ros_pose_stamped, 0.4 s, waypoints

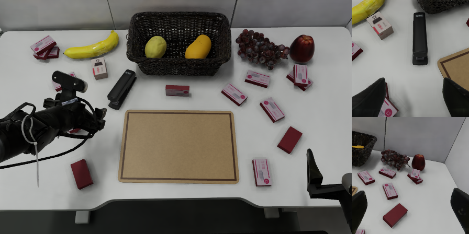R 178 -308 203, 97 -1 -22, 4 -97 22, 100. L 329 214 108, 64 -20 -74, -37 -93 -7, 66. Camera 2 -2 699, 45 1 -89, 1 -100 -1
right_pose: {position: {x: 0.1782, y: -0.3076, z: 0.2025}, orientation: {x: 0.777, y: 0.083, z: 0.619, w: 0.076}}
right_gripper: {position: 0.0998}
left_pose: {position: {x: 0.3289, y: 0.2143, z: 0.1079}, orientation: {x: 0.914, y: -0.188, z: 0.357, w: 0.037}}
left_gripper: {position: 0.0659}

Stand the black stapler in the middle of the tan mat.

left_pose: {position: {x: 0.3814, y: 0.1872, z: 0.0801}, orientation: {x: 0.904, y: -0.180, z: 0.381, w: 0.078}}
left_gripper: {position: 0.0653}
